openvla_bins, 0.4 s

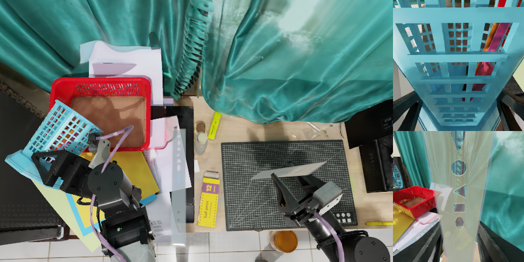R 179 86 562, -54 -81 21, 84 -52 18, 39. L -290 66 560, -90 -35 25, 13 35 93, 86. Camera 768, 5 -26 -96

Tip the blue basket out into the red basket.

128 128 128 128 128 128 80 136 106 126 75 111 128 216
